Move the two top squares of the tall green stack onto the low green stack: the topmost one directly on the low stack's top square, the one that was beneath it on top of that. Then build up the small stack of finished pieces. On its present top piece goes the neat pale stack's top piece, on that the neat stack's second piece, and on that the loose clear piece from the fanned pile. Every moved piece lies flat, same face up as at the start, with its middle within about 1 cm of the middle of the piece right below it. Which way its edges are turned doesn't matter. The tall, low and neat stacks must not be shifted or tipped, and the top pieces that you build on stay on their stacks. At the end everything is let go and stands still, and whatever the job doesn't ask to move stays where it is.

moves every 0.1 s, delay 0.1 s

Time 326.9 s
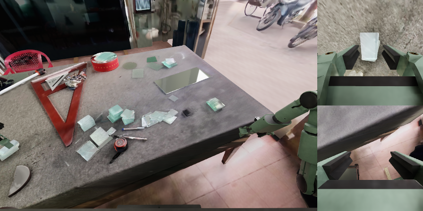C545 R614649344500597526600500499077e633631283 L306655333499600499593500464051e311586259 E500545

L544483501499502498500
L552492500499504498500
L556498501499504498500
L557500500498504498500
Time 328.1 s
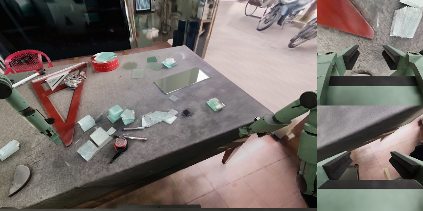C545 R614649344500597526600500499077e633631283 L375649335510599493587488452051e330602285 E500545

L553500501499503498500
L546503500500503498500e533516520
L540505500500503498500e530516514
L527511499
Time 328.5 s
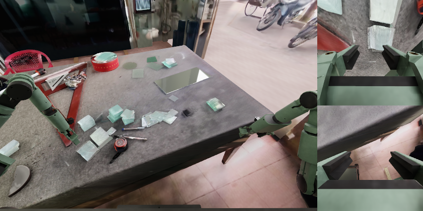C545 R614649344500597526600500499077e633631283 L398651335513599491584484448051e343609294 E500545

L516516499
L507514498
L503510498
L501505499
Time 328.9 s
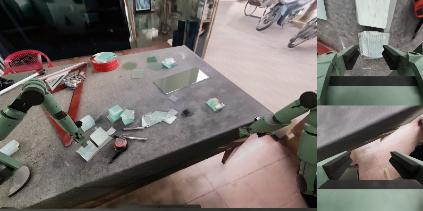C545 R614649344500597526600500499077e633631283 L402655335513599491583484447051e347612294 E500545

hold
hold
hold
L500504498
L500508497
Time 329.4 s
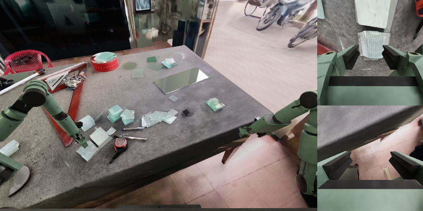C545 R614649344500597526600500499077e633631283 L403657335513599491583484447051e347612294 E500545

L501509497
L501509498
L501507499
L501505499
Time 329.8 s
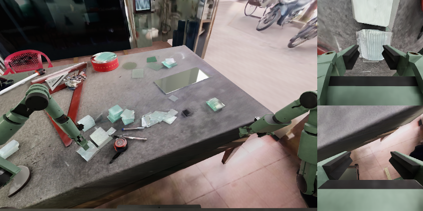C545 R614649344500597526600500499077e633631283 L403660334513599491583484447051e347614292 E500545

L500502499
hold
hold
hold
L500500500500500500487
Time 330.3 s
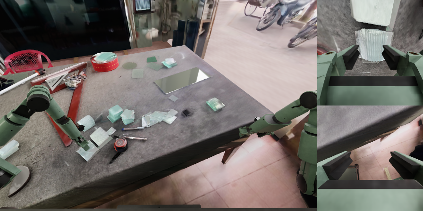C545 R614649344500597526600500499077e633631283 L403661334513599491583484447051e347614291 E500545

L500500500500500500487
L500500500500500500490
hold
hold
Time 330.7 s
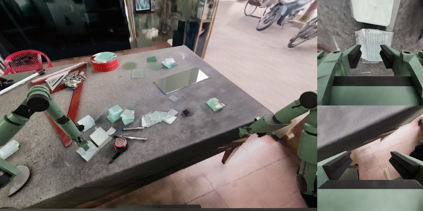C545 R614649344500597526600500499077e633631283 L403661334513599491583484447042e347614291 E500545

hold
L500500500500500500506
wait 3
L499494501
L498489501
L490482502
L481476503500499501500
L464481503501498502500
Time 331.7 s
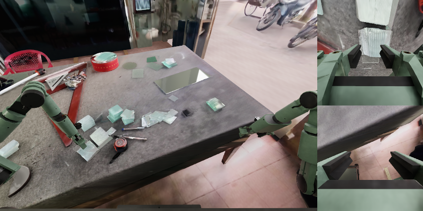C545 R614649344500597526600500499077e633631283 L399654334513599491584484448042e343611291 E500545

L451489501501497502500
L444495500501496502500
L442499500501496503500
L441500499501495503500e474490473
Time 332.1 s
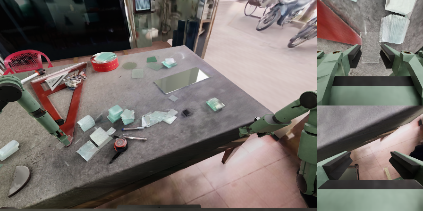C545 R614649344500597526600500499077e633631283 L379651335510599493586487450041e334605286 E500545

L441500499501496503500e476490473
L442501499501496503500
L442500499502495503500
L441500499502495504500
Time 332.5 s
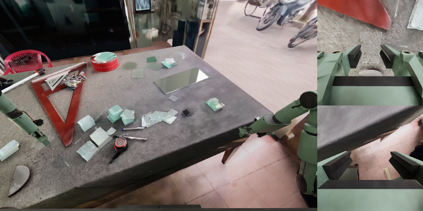C545 R614649344500597526600500499077e633631283 L351651334506600496589493456041e322599273 E500545

L441501499501495504500
L443502499501496503500
L445502499501496502500
L452503499501496502500
